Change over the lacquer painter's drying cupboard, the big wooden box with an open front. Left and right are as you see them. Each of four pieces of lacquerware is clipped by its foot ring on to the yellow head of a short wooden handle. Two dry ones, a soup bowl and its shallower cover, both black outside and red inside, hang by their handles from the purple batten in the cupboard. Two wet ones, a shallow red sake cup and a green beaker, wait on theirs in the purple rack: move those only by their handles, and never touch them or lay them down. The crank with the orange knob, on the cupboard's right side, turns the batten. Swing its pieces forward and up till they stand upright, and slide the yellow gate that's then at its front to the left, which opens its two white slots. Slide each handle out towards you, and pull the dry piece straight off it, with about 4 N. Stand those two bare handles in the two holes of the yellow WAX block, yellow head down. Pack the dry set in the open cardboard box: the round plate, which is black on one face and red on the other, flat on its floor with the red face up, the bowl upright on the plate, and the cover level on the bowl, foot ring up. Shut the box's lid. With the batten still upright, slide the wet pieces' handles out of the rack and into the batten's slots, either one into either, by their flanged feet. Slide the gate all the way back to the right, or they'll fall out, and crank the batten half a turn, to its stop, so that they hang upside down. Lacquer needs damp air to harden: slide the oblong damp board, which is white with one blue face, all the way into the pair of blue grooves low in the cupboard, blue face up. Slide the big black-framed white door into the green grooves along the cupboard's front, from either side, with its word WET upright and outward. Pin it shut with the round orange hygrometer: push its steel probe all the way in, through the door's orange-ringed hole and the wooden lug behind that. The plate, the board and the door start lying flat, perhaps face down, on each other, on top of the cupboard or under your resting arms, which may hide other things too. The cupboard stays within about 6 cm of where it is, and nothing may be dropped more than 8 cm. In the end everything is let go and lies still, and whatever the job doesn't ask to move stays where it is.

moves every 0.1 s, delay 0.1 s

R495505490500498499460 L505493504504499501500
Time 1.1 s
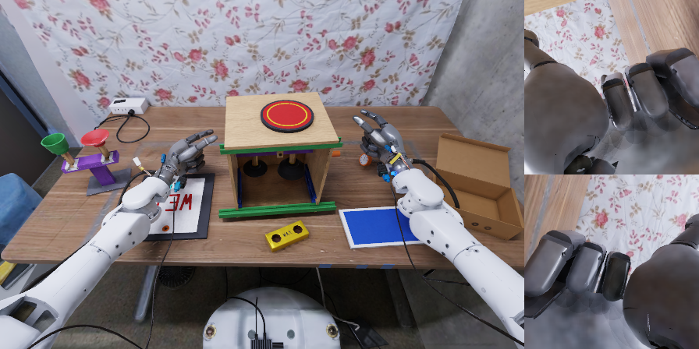C548 R569607404415493553452466419094e598594259 L462619398596502528474548584095e417593261

R490510481499495498460 L510487508509499502500
R488516472498494498474 L510482516512501504500
R489517469498494498489 L505483523512502506500
R490516472499495498500 L501484523510502505500
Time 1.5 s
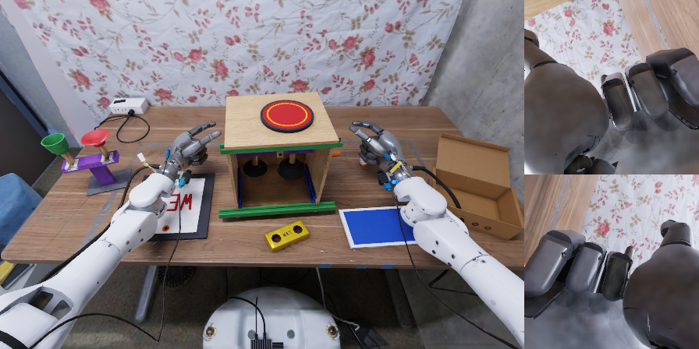C548 R565611396412496548456466417043e600594254 L465615402596503528473536589095e420593266

R492516473499496498500 L501482522508503506500
R491518471499497498500 L501481522508505509500
R493517474 L500480520508505508500
R492515477499499499500 L503476518508506510485
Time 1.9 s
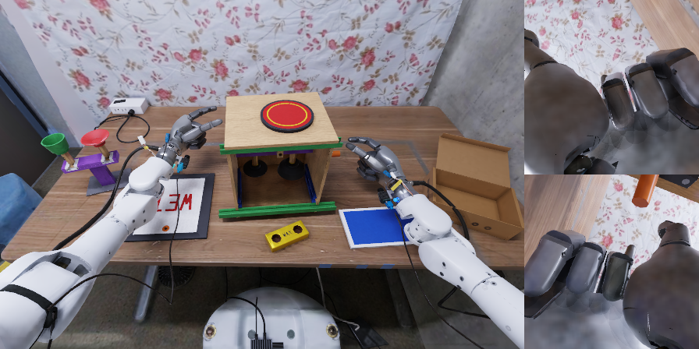C548 R562616387410498544460466415040e602594248 L465609409597509524474523594095e423589277

R491513478 L508473516507508513485
R493509486 L512467512508509514500
R497504495 L514465508508508515500
L519468502506509515500
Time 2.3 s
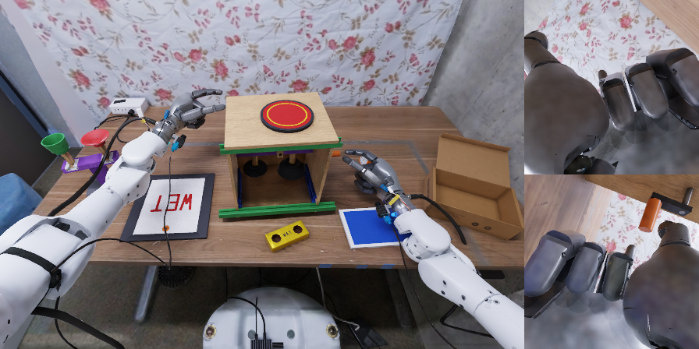C548 R559622379410500543460466415040e601594242 L467599415596523516481510598080e423582288

L522468498505509515500
L515479497504506510500
L517481495503506510500
L522483492503507513500
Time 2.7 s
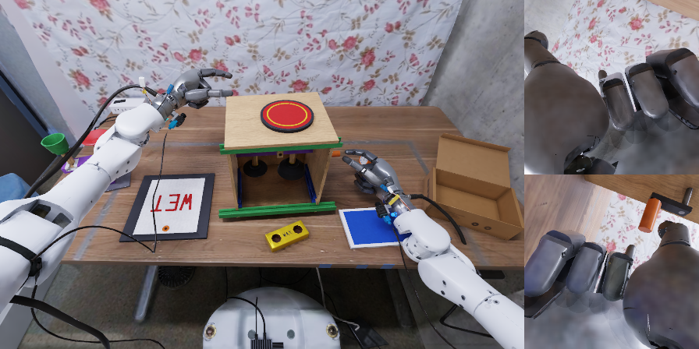C548 R559622379410500543460466415040e601594242 L475587415591541508492500600080e417576290

L518480493504506509500
L520481493503506510500
L524485490502506514500
L521482491503506510500
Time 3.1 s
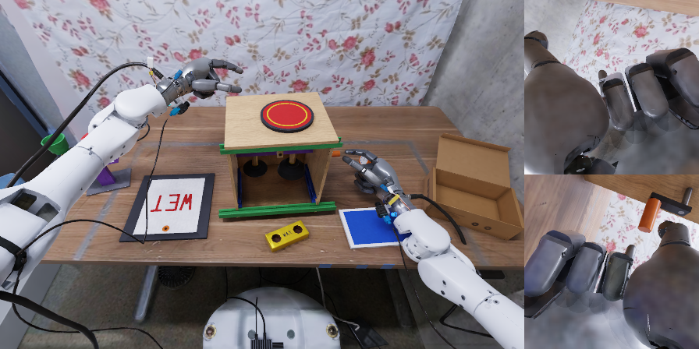C548 R559622379410500543460466415040e601594242 L483582413583555502500496600080e413572291

L522483490503506510500
L526489489502506514500
L523486490503505510500
L524487490504505510500
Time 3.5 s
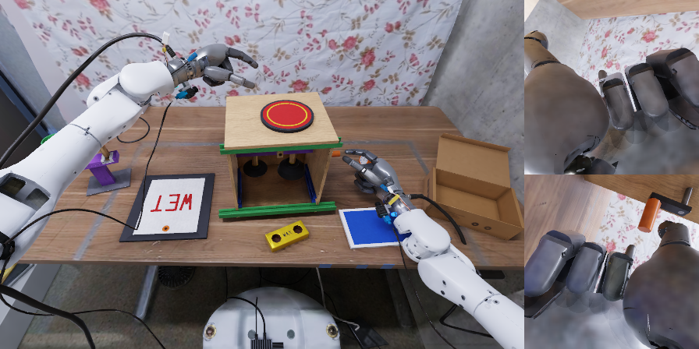C548 R559621379410499543460466415040e601594242 L491577409574567498508494600080e411568293

L526495489503505513500
L524492489502505510500
L521494491502505509500
L519499493502504509500
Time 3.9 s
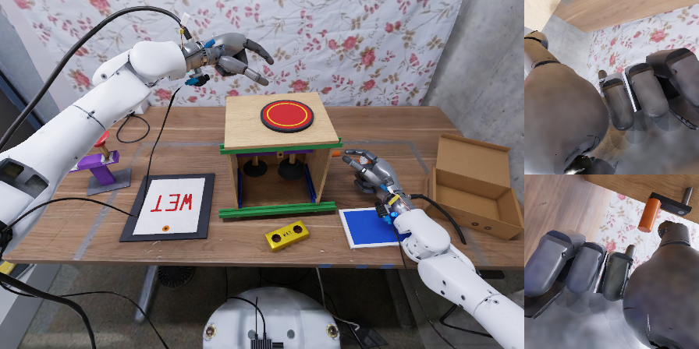C548 R559621379410499543460466415040e601594242 L501573405562578496516492598080e411564296

L520499492502504508500
L516499493502503506500
L511499496501502504500
L509500497500502504500
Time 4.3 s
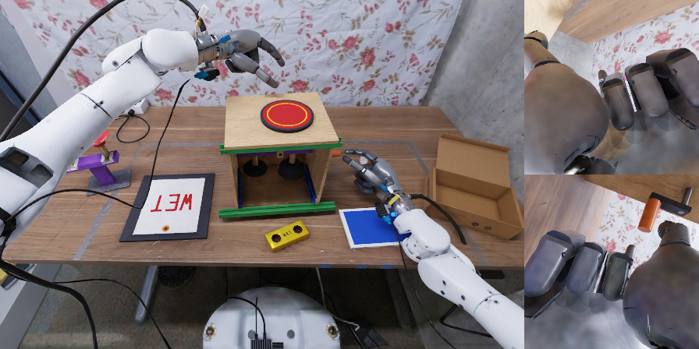C548 R559621379410499543460466415040e601594242 L507572403554584496521491597080e413562299

L508500497501501504500
L508500497501501504500
L509501496501502503500
L509500496501502503500
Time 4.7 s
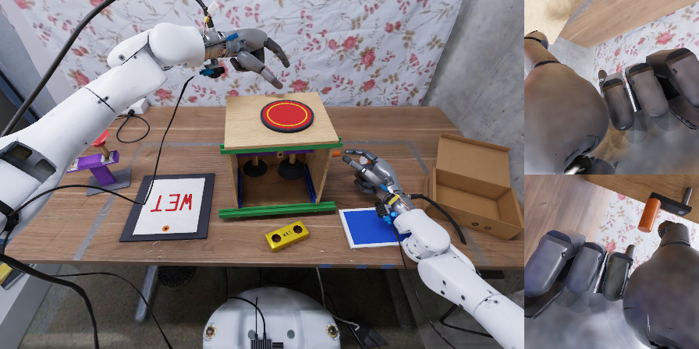C548 R559621379410499543460466415040e601594242 L509573402550586496523492597080e413561300

L507501497500501503500
L504500498
L502500499
hold
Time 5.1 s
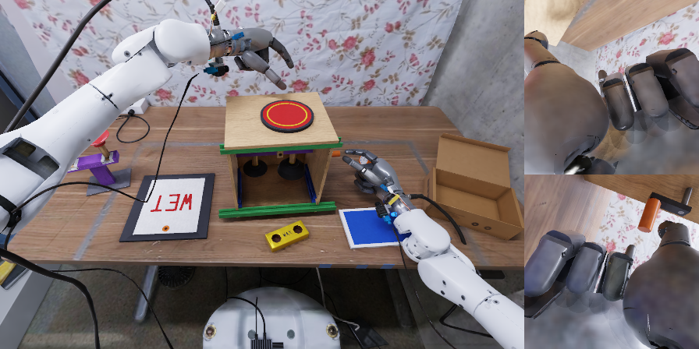C548 R559621379410499543460466415040e601594243 L512573401547588496524492597080e414560301

hold
R492500503 L501507499
R485500506500501499500 L502514498
R481500507 L501517498
R483500507 L500517498
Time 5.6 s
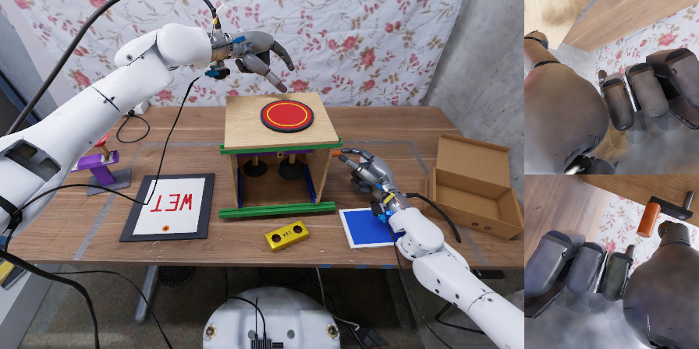C548 R556621380410500544459466415040e600595243 L512575401547588496524492597080e414561301

R488501506499499500495 L500510497
R492501504499499500495 L500506495
R496501502500500500489 L501503483
R497501501500500500489 L501502473
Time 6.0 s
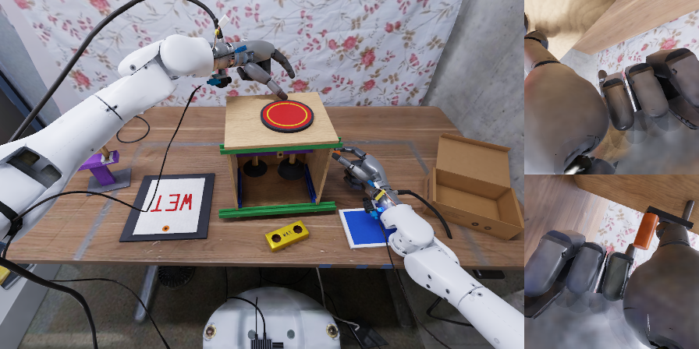C548 R552621382410500543459466415032e599596245 L513579399547588495524492597080e414563299

R499502500500500500489 L502501469
R500501500500500500489 L502501471
R500501500499500500491 L501501476
R500501500499500500495 L501501478
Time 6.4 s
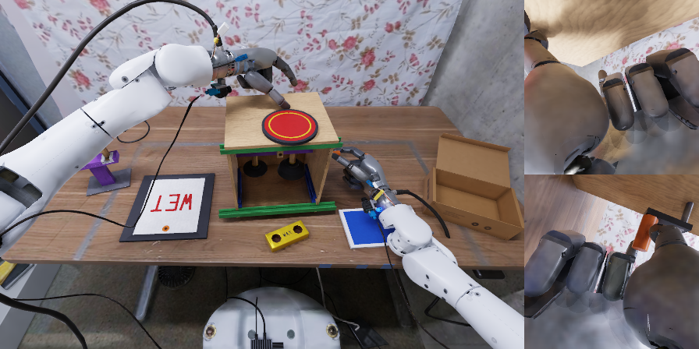C548 R551621383410500543459466415020e598596245 L514579388547588496524492597080e409565293

R500501500500500500495 L500501481
R500501500500500500495 L500501482
R500501495500500500505 L500501490
R501501491 L500501496
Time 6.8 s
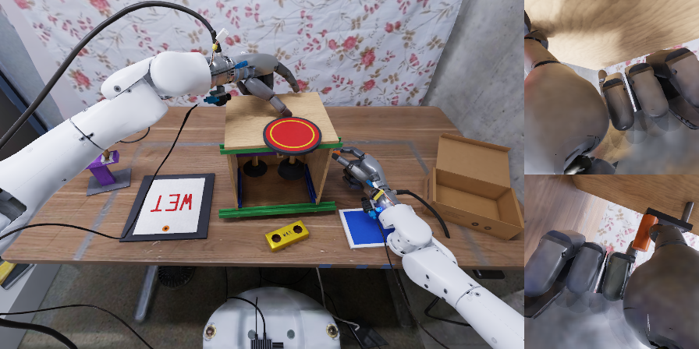C548 R551621382410500544459466415020e598596245 L514579381547588496525492597080e406566289

R501500488
R501499488
R501497487
R501495486
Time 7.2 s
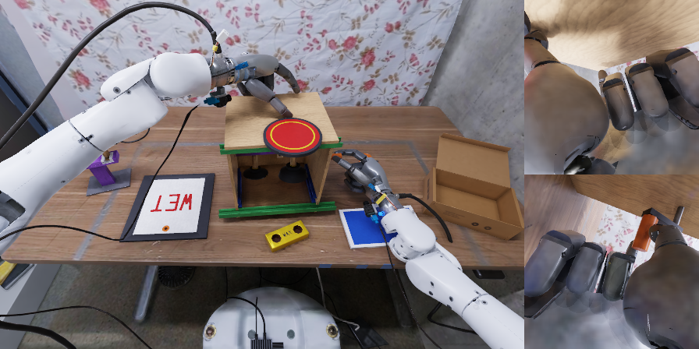C548 R552620379410500544459466415020e599595242 L514579380547588495525492597080e405566289

R501492487
R501490488
R501487489
R500485491
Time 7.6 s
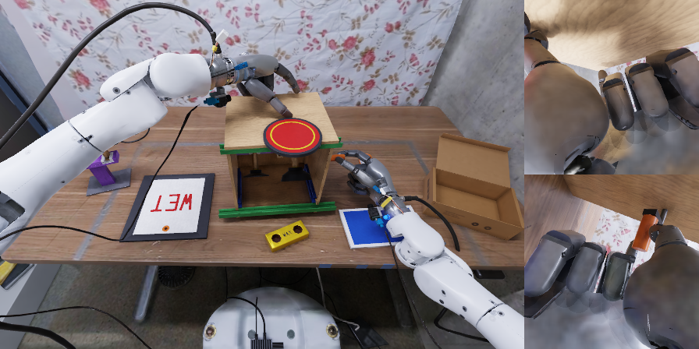C548 R552617374410500544459466415020e603593237 L514579380547588495524492597080e405566288

R500482495
R500480498
R500478502
R499476505
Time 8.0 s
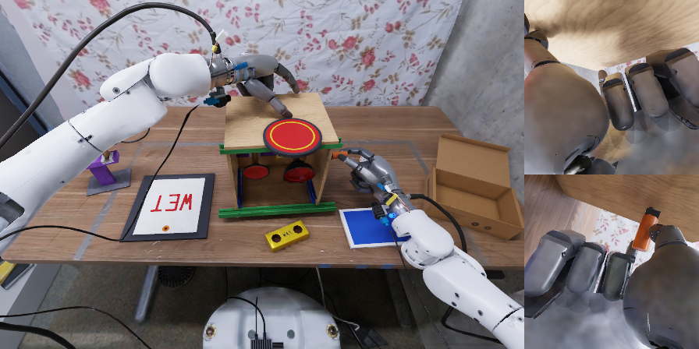C548 R552612372410501544459465416020e606591234 L514579380547588495524492597080e405566288

R499476509
R499477512
R499482514
R499486514
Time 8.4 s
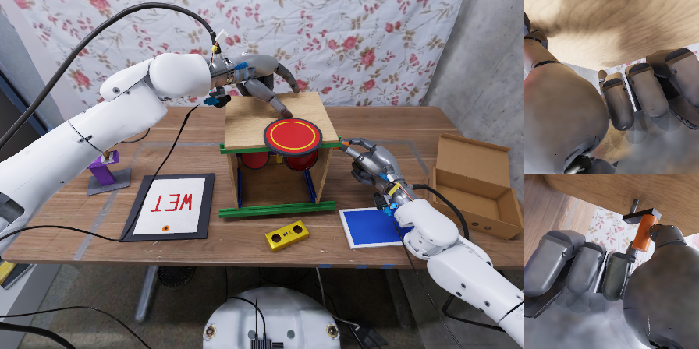C548 R552606374410500543459465416020e608589235 L514579380547588496524492597080e405566288

R499491514
R499494513
R500497508
R500499507
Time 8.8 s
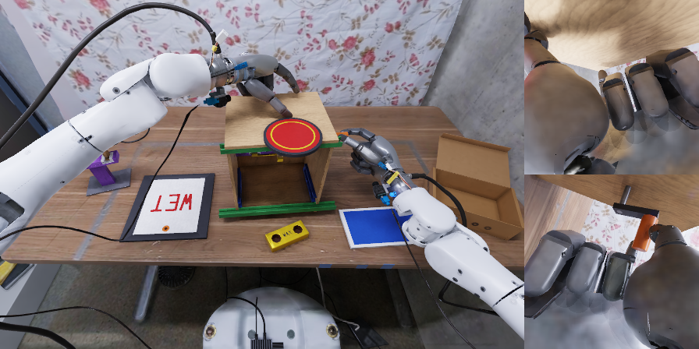C548 R552602380410500543459466415020e607590239 L514579380547588496524492597080e405566288

R500500508
R500500508
R500501506
R500501505
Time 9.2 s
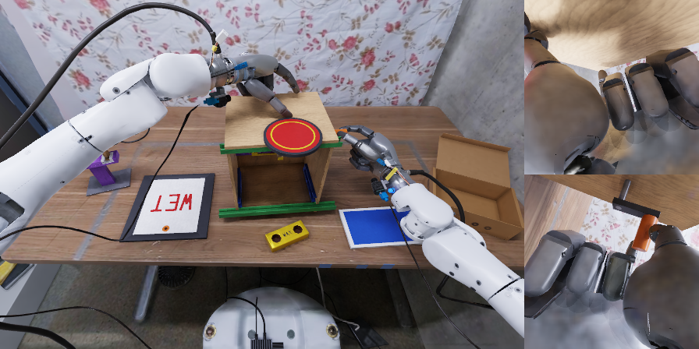C548 R551601382410500543459466415020e607590241 L514579380547588496524492597080e405566288

R500501504
R500501504
R500501503
R500501502
